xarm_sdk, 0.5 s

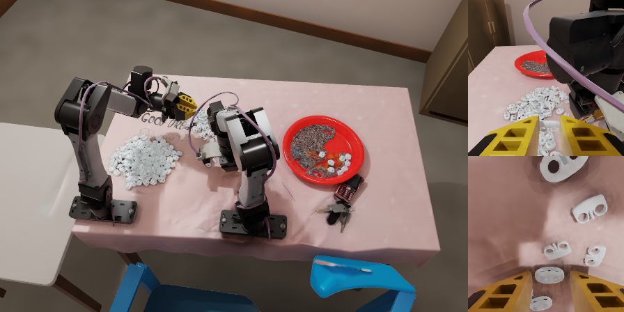R 208 -143 12, 1 -9 -100, 98 18 -1, 31. L 309 -10 149, -7 -99 -9, -100 7 2, 16. Camera -462 -222 1162, 52 6 -85, 10 -99 0
right.set_servo_cartesian([207.9, -142.6, 11.9, -179.6, 5.2, 100.5])
right.set_gripper_position(275)
left.set_servo_cartesian([309.1, -9.8, 148.5, 167.2, -84.5, -81.4])
left.set_gripper_position(143)

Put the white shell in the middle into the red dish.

right.set_servo_cartesian([207.6, -142.2, 7.8, -179.7, 5.1, 100.5])
right.set_gripper_position(117)
left.set_servo_cartesian([309.0, -9.8, 148.6, 167.2, -84.5, -81.4])
left.set_gripper_position(93)
